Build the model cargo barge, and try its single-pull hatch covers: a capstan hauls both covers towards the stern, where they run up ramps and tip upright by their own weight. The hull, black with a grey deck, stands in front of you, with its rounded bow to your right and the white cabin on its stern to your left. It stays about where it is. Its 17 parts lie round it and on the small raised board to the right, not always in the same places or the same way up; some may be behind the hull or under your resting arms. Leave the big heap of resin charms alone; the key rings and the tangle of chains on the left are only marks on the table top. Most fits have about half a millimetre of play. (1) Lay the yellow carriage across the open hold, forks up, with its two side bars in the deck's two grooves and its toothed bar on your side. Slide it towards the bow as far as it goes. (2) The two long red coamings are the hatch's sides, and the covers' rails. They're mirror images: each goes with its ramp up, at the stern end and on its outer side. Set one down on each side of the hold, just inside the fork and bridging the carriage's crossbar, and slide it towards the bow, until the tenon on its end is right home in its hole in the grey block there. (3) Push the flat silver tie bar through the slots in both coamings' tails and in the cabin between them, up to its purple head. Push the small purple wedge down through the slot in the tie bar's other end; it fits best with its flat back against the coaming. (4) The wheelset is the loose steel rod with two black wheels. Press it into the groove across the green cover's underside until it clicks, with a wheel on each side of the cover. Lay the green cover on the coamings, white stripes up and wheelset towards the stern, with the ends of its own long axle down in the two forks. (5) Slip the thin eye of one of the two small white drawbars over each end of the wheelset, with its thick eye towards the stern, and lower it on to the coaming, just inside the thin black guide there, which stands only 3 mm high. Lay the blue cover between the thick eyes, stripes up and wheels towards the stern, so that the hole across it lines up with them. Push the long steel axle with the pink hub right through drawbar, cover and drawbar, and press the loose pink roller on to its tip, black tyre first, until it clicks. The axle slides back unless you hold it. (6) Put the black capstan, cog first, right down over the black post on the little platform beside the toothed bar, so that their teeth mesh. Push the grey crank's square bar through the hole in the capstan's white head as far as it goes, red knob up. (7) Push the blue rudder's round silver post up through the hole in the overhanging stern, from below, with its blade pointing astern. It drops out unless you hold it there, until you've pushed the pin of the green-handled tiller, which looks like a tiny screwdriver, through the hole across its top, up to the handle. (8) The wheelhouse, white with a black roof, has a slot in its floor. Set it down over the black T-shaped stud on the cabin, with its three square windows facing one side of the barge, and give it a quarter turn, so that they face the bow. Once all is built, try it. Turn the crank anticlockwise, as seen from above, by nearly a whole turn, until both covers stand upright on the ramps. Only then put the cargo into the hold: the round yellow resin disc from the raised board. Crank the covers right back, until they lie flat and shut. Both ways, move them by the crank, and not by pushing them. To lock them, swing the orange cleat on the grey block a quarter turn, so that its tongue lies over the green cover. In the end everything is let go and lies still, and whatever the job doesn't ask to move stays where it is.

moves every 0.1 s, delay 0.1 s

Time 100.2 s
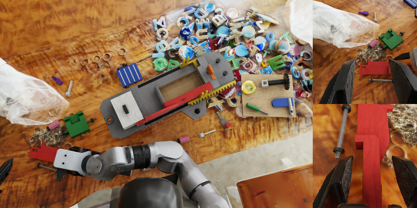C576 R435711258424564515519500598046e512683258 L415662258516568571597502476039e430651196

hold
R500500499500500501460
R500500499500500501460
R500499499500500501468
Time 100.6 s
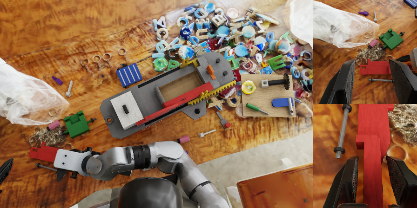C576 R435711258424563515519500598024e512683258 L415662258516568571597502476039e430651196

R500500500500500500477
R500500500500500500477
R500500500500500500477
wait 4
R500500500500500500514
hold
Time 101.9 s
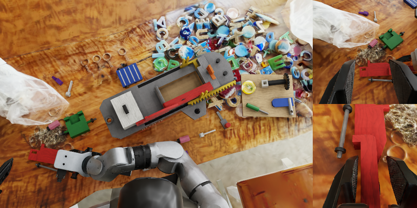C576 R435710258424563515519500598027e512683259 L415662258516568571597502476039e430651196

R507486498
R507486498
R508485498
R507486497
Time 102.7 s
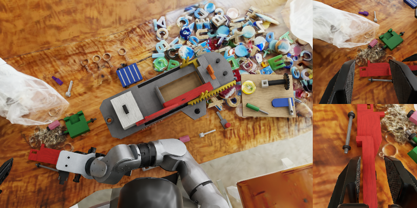C576 R439703257424563515520500598027e513682260 L415662258516568571597502476039e430651196

R500497500
R500498499
hold
hold
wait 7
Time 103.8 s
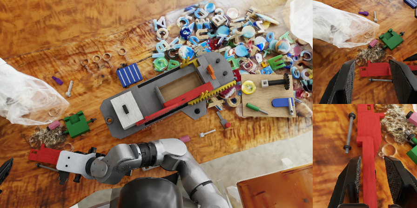C576 R440702257424563515519500598027e513682260 L415662258516568571597502476039e430651196

R498501500500499500516
R497502500500499500516
R495505501500499500509
R495508502
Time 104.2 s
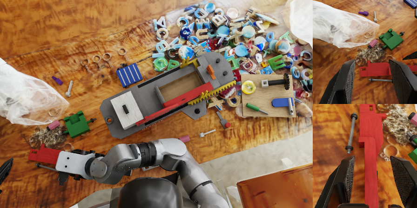C576 R439702256424563513518500598042e513681260 L415662258516568571597502476039e430651196

R495509501
R496508501501499500500
R497508501
R498508503
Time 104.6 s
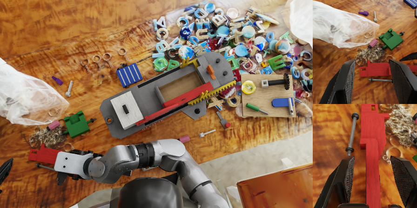C576 R437705256423563512516500599042e513681260 L415662258516568571597502476039e430651196

R499508503
R499508503
R499507503
R499507503
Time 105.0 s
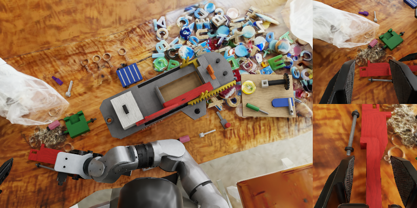C576 R437706256423563513516499599042e513682260 L415662258516568571597502476039e430651196

R499506502
R499507502
R499507502
R499507502
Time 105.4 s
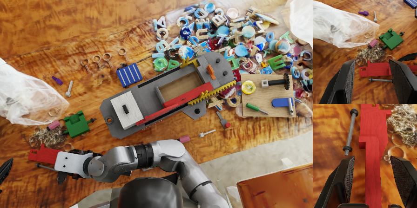C576 R436708256423563513516500599042e513682259 L415662258516568571597502476039e430651196

R499507502
R500506501
R500505501
R499505501
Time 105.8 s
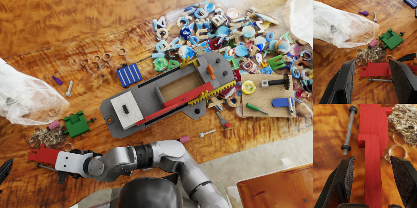C576 R436709256423563513516500599042e513683259 L415662258516568571597502476039e430651196

R499504501
R500503501
R500502501
R500502501
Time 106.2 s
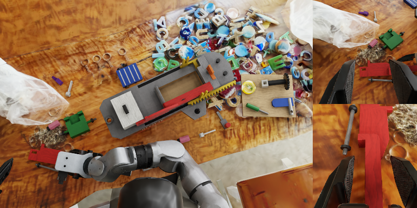C576 R436710257423563513516499599042e513683259 L415662258516568571597502476039e430651196

R500502501
R500502501
R500502501
R500502501
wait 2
R500501500500500500460
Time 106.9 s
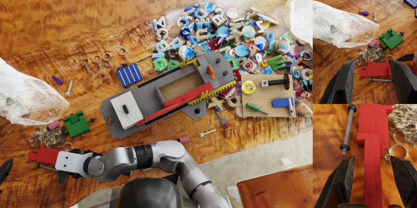C576 R436710257423563513516499599042e513683259 L415662258516568571597502476039e430651196

R501501500500500500460
R501500500500500500472
R500500500500500500484
R500500500500500500484
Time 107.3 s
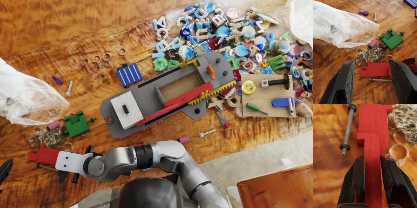C576 R436710257423563513517500599017e513683259 L415662258516568571597502476039e430651196

R500500500500500500484
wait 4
R501496500
R500492500
R500487500
R500482501
R501481501
R501482501499500501490
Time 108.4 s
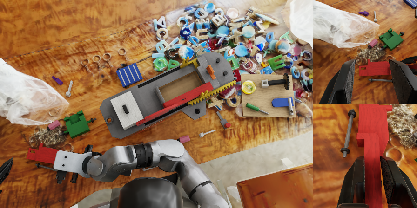C576 R436706257424563514517499599017e512681260 L415662258516568571597502476039e430651196

R501483502499501502490
R502482503500501503490
R502481504500501504490
R502480504500501504490
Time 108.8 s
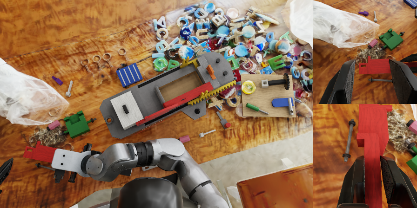C576 R436700258422561514518500598017e512679260 L415662258516568571597502476039e430651196

R502481505500501503490
R503480504501501503490
R502484504
R503484505500501503490
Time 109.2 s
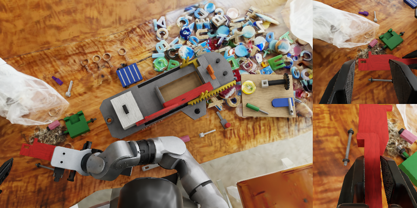C576 R437694259420558516519500598017e513678261 L415662258516568571597502476039e430651196

R503484506500501504490
R504483507501501505490
R504482507502501505490
R504481507502501504490
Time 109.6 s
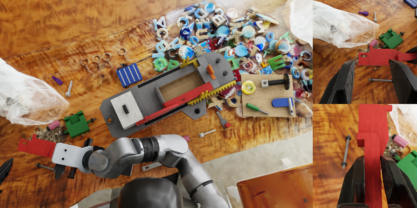C576 R438690262418555517520500598017e514677262 L415662258516568571597502476039e430651196

R504481507501501504490e500499500
R504481507501501504490e500500500
R504483508501501504490
R505483509502502504490
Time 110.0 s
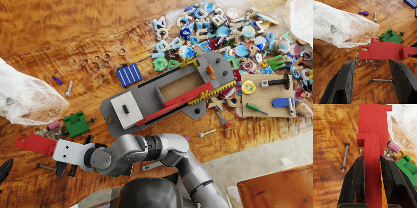C576 R439684263416551518521501598017e514676263 L415662258516568571597502476039e430651196

R505483509503502505490
R506482508503501505490
R506482508503501505490
R506482508503501504490
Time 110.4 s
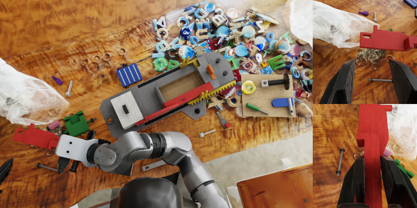C576 R441679267414546522524499597017e516675264 L415662258516568571597502476039e430651196

R505482507502500504490
R505483507502500504490
R505484507502501505490
R505484506503500505490
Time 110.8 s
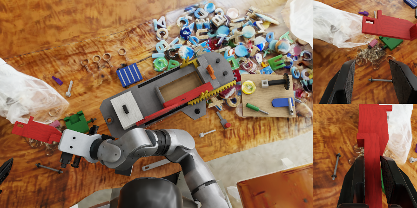C576 R442674270412542524525498597017e518674265 L415662258516568571597502476039e430651196

R506483507504500505490
R507482509504501504490
R507482508504501504490
R507482507504501504490
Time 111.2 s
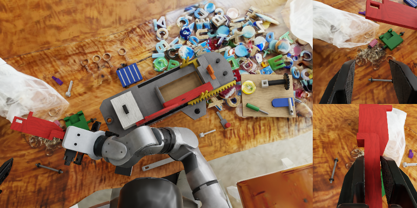C576 R444669272410536526526495597017e520673266 L415662258516568571597502476039e430651196

R507483507504501504490
R507482507504501505490
R506484507504500504490
R507484508505500504490
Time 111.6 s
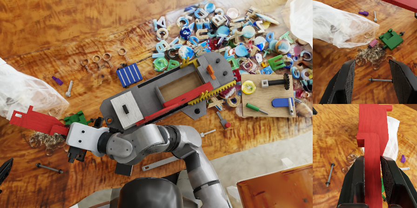C576 R447664274409531527526494596017e522671267 L415662258516568571597502476039e430651196

R508484509506501504490
R509483508506501504490
R508482508506501504490
R508482508506501504490
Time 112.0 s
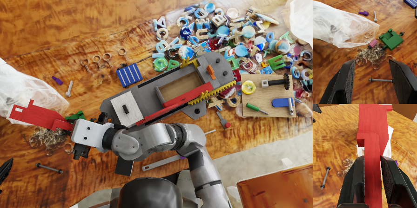C576 R449659277408526529527489596017e524670268 L415662258516568571597502476039e430651196

R509482508506501504490
R509482508506500504490
R507485506505500503490
R507485507505501503490
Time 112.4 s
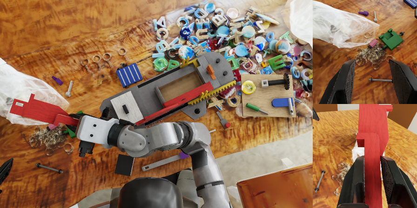C576 R452655279407521530527485595017e527669269 L415662258516568571597502476039e430651196

R508484506506501503490
R510483508508501503490
R510482507508500503490
R510482508508500504490
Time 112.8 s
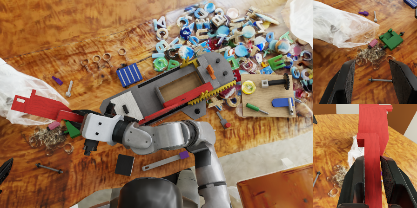C576 R455651281406517531527479594017e530667270 L415662258516568571597502476039e430651196

R510481507507500504490
R508484506506501503490
R509485506507501502490
R510484506508500502490
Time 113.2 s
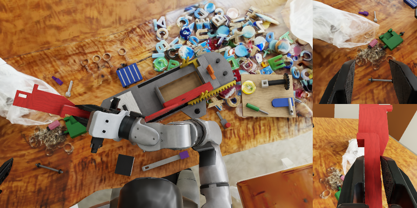C576 R457647282406513531527474593017e534665270 L415662258516568571597502476039e430651196

R512482508510501503490
R512482507510500503490
R512483506510500502490
R509487505507500502490
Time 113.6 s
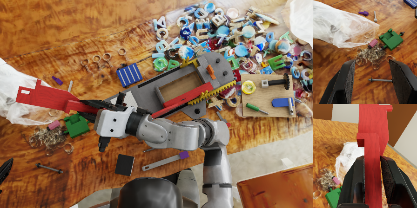C576 R462642285405507532528465590017e538664271 L415662258516568571597502476039e430651196

R509488505508500501490
R510487504510500500490
R514487507511501499490
R513486505512500500490
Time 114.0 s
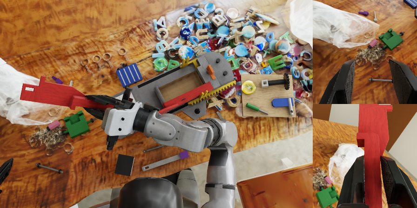C576 R465639286405505532527457586017e542662270 L415662258516568571597502476039e430651196

R510488504509500500490
R510489504510500499490
R513491505511500498490
R516488506514501498490
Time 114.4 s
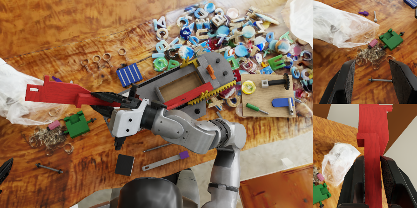C576 R469637287405503531525447581017e547661269 L415662258516568571597502476039e430651196

R512490503511500498490
R513493504511500497490
R515494504513500495490
R517493506515501495490
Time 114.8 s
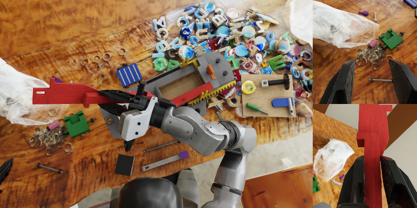C576 R474634287405503530521435573017e552659268 L415662258516568571597502476039e430651196

R516496505515501494490
R517498504515501493490
R515498504513501493490
R515500504513501492490
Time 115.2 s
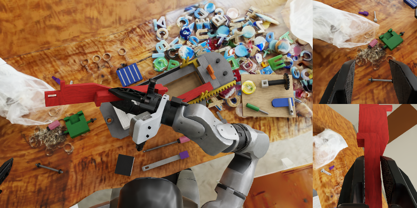C576 R479634288405506530514422561017e558658265 L415662258516568571597502476039e430651196

R516502505513501491490
R516501505512502492490
R514503504512502491490
R514505504512502491490
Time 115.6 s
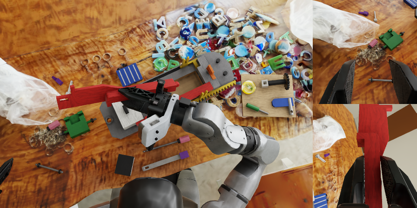C576 R484636289406512531505413550017e563657262 L415662258516568571597502476039e430651196

R515505505511503491490
R515506505511503490490
R514507505511503490490e507501494
R515508506510503490490e507502494
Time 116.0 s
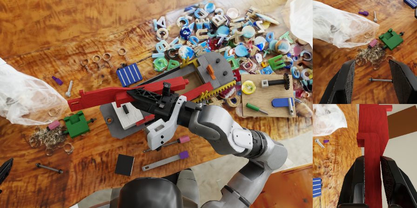C576 R488640289408520535494408538017e566657259 L415662258516568571597502476039e430651196

R514507505510503490490
R515505505511504490490
R515507505510504490490
R511506505506503493490
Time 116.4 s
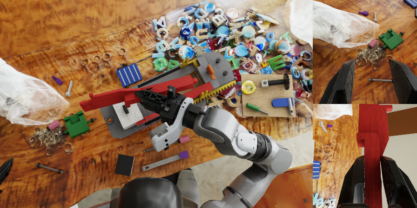C576 R493643290412528540483406528017e568657257 L415662258516568571597502476039e430651196

R510506505505503493490
R510507505506504493490
R512509506506505493490
R511509506506504493490
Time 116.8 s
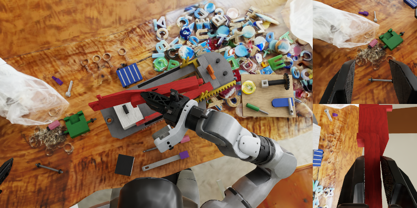C576 R495647291416533544475406522017e570657255 L415662258516568571597502476039e430651196

R509506506504503495490
R509505505504503496490
R508505505503503496490
R508505505503504496490
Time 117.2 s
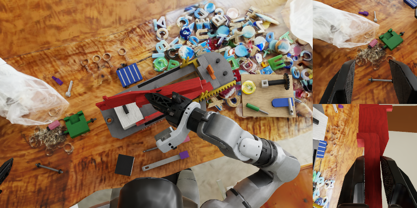C576 R498650291419536546469407519017e572657253 L415662258516568571597502476039e430651196

R507504505503503497490
R507503505503503497490
R507502505503503498490
R506502505503503498490
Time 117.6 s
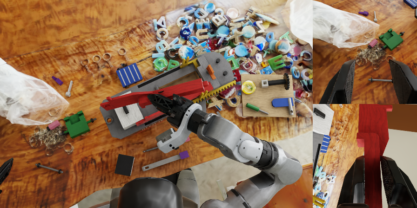C576 R499652291421539548465408516017e573657252 L415662258516568571597502476039e430651196

R506502505502503498490
R506501505502503498490
R506501505502503499490
R506501505502503499490
